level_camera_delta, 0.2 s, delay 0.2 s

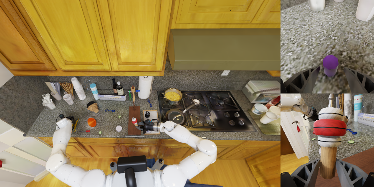R -42 1003 527, -94 26 22, 27 21 94, 23. L -760 1077 627, -48 68 56, 76 -1 65, 40. Camera 1111, -1 74 68, 100 1 0

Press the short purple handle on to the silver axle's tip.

R500500500500500500477 L493508505499500500499
